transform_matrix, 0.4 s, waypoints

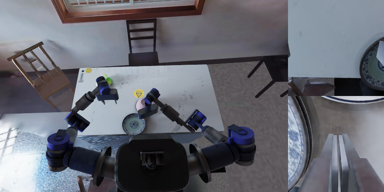R 394 -5 47, 0 -1 -100, 36 -93 1, 2. L 472 289 191, 0 0 -100, 0 -100 0, 85. Camera -159 18 1399, 49 0 -87, -3 -100 -2
right matrix: 0.933 0.360 -0.002 0.394 0.360 -0.933 -0.007 -0.005 -0.004 0.006 -1.000 0.047; gripper: 0.002
left matrix: 1.000 0.004 0.004 0.472 0.004 -1.000 -0.004 0.289 0.004 0.004 -1.000 0.191; gripper: 0.085

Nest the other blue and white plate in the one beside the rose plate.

right matrix: 0.931 0.365 -0.005 0.393 0.365 -0.931 -0.009 -0.099 -0.008 0.006 -1.000 0.096
left matrix: 1.000 0.003 0.005 0.472 0.003 -1.000 -0.003 0.289 0.005 0.003 -1.000 0.191
